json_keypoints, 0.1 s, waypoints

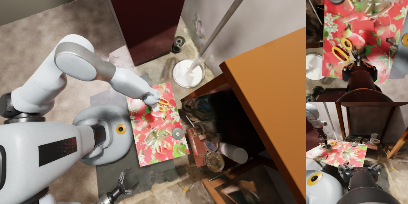R 300 -317 135, 78 23 -59, 29 -96 0, 102. L 520 168 42, -1 6 -100, -99 -16 0, 15. Camera 504 40 888, 4 14 -99, 97 -23 0
{"right": {"points": [207.2, -344.5, 205.9, 282.9, -258.4, 135.5, 317.7, -375.1, 135.4]}, "left": {"points": [520.9, 161.1, 161.9, 503.2, 164.9, 42.0, 537.4, 170.6, 42.2]}}

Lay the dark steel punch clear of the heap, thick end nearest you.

{"left": {"points": [521.5, 161.1, 175.8, 511.0, 166.0, 56.0, 530.7, 169.3, 56.1]}}
